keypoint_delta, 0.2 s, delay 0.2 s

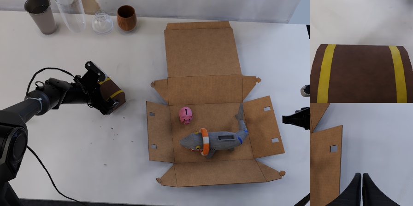R 432 733 325, -2 86 51, 100 -2 6, 1. L -142 805 424, 46 79 40, 68 -3 -73, 86. Camera 857, 2 90 44, 100 -2 0

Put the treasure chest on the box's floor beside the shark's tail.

R498502497496501496496502496 L532461501493499506521494493
